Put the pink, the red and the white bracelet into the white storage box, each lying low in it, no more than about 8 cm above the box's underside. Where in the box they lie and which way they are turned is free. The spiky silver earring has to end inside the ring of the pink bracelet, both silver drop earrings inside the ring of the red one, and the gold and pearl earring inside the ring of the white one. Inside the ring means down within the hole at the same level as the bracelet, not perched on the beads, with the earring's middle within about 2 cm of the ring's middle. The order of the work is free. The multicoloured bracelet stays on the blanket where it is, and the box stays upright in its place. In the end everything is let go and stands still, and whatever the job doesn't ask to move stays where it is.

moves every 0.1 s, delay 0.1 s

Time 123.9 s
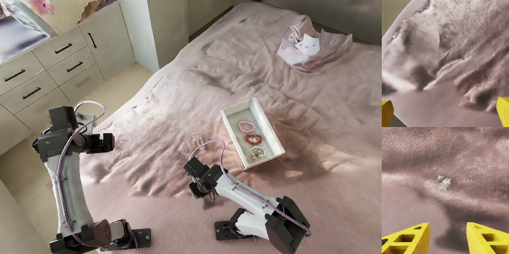C557 R501734322484597516583505556033 L408676345494588547600501510094

R495494503502501503500
R495494503502501503500
R495495503502501503500
R496496502502500503500
R498497501
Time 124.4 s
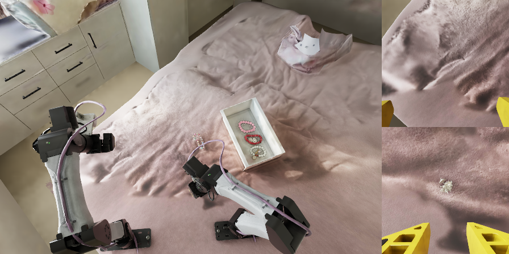C557 R500734323482597517583506555033 L408676345494588547600501510094

R499498500
hold
hold
hold
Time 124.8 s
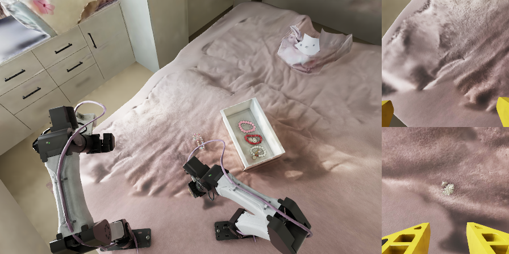C557 R499733323480596518583507555033 L408676345494588547600501510094

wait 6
R496509506496501495500
R491516513492502491500
R491514513493502492500
R490512515494502493500
R493509513496502495500
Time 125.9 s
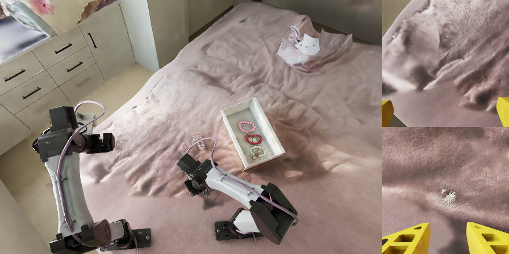C557 R497738325489599510583504555033 L408676345494588547600501510094

R493511513495502494500
R497514509494502494500
R500512506495501494500
R501510505496501495500
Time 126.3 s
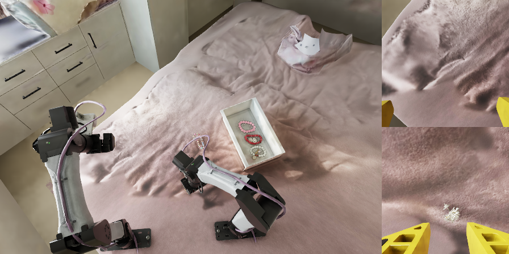C557 R495742327494600505584502555033 L408676345494588547600501510094

R501509504496502496500
R502508504496502496500
R502508504496502496500
R502509504496501495500
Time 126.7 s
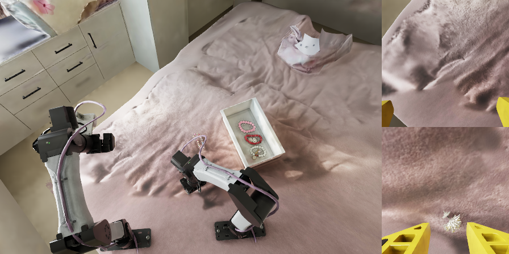C557 R495745327498600502584501555033 L408676345494588547600501510094

R502507503497501496500
R502504503498501497500
R502502503
R502501503
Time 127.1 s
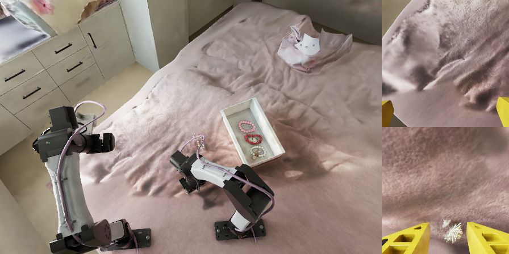C557 R495747328500600500584500555033 L408676345494588547600501510094

R502501503
R502501502
R503501502
R503501500
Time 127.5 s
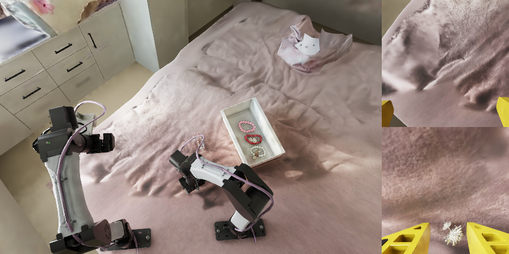C557 R494747328500600500584500554033 L408676345494588547600501510094

R503500499
R502500499
hold
hold
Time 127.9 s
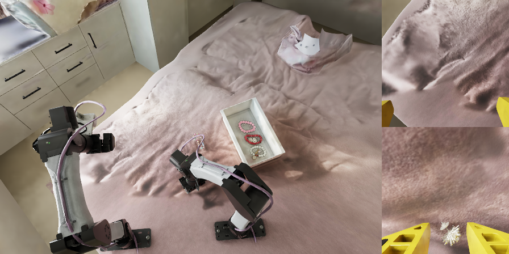C557 R495747328501600499584500554033 L408676345494588547600501510094

hold
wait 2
R500500500500500500495
R500500500500500500495
R500500500500500500494
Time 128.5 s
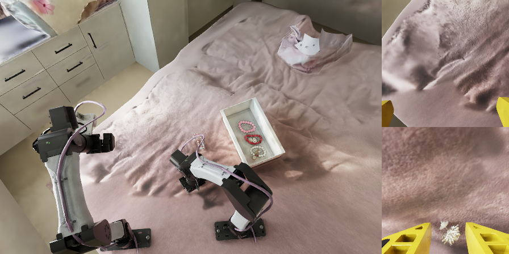C557 R495747328501600499584500554029 L408676345494588547600501510094

R500500500500500500494
R500500500500500500494
R500500500500500500494
R500500500500500500494
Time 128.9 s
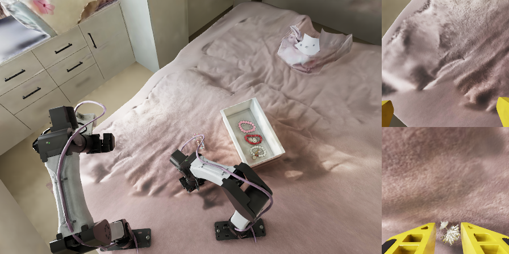C557 R495747328501600499584500554021 L408676345494588547600501510094

R500500500500500500494
R500500500500500500494
R500500500500500500494
R500500500500500500495
